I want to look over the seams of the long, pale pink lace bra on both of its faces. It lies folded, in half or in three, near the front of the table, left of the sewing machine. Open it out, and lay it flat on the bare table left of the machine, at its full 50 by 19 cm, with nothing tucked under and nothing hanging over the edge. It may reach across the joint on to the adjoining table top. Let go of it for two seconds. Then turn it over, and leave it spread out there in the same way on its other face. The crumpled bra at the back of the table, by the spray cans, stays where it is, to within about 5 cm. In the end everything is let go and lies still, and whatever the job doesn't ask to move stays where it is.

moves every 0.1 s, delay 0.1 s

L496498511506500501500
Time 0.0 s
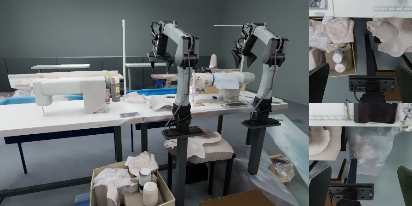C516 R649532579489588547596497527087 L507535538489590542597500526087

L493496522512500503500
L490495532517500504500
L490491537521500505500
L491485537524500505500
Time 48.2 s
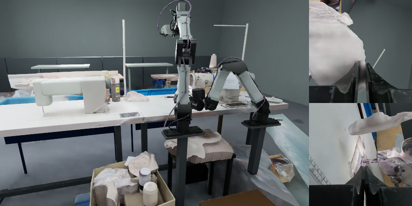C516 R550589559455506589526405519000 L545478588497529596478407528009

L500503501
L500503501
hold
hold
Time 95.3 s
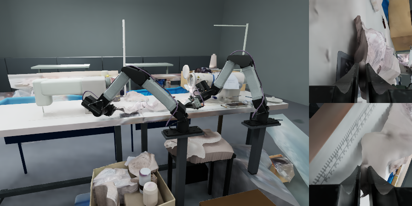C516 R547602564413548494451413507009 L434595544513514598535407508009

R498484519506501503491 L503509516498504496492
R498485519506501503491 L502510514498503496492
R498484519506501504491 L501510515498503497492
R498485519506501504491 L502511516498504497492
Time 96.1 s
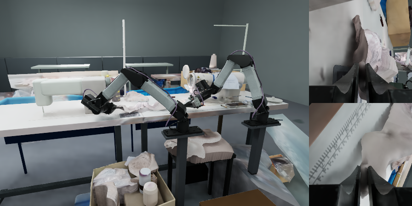C516 R548602567413550496450414508009 L434595550518514597533406507009

R495485515506500504491 L503511508
R495486513506500504491 L502511507
R495486512506500504491 L502511507
R495485512506500505491 L502511506
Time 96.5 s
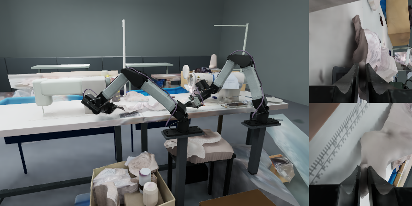C516 R548602568414550496450414508009 L434595551519514597532406507009

R496487511506500504491 L502510506
R496488509505500504491 L502508504
R495489506504499504491 L502506502
R495491503503499503491 L500503500
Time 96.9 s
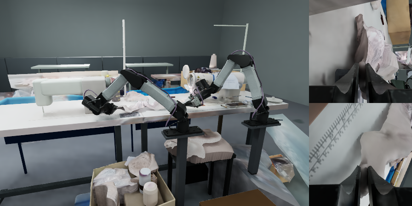C516 R549601571413550497450414507009 L435597553521514597532405507009

R495492502503499503491 L498501499
R495492501502499503491 L497500499
R496492500502499503491 L497500499
R496493500501499503491 L497500499
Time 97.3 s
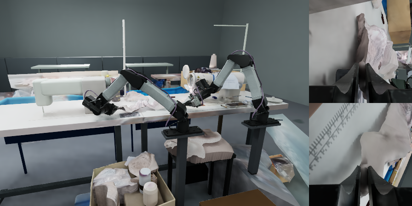C516 R548601571413550498450413505009 L435598553521515597531405508009

R496493500501499503491 L498500499
R497494500 L498499499
R497495500 L498499499
R498496499 L499499499
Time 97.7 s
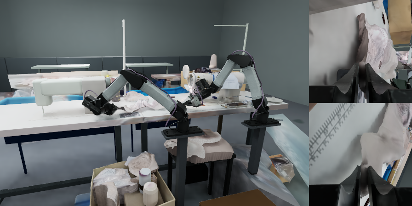C516 R548600572413549499451413504009 L435598553521515597532405508009

R498497499 L499499499
R499498498 L499499499
R499499498
R499499498
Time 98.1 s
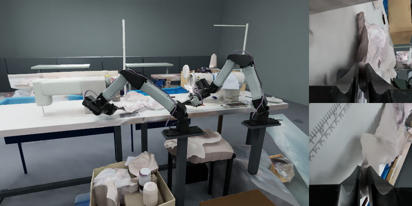C516 R548599572412548499452412504009 L435598553521515597532405508009

R500500498
R500500498
hold
hold
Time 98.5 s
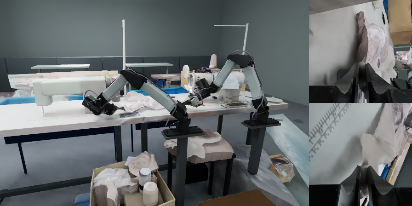C516 R547599572412547499453412504009 L435598553521515597532405508009

hold
hold
hold
hold
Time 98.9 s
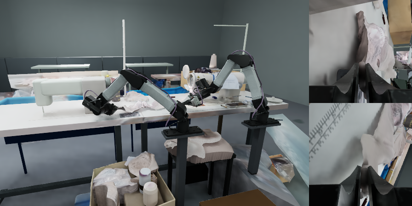C516 R547599572412547498453412504009 L435598553521515597532405508009

hold
hold
hold
R503502495500504499491 L501500495501497500492
R506503491500507499491 L502501489501494500492
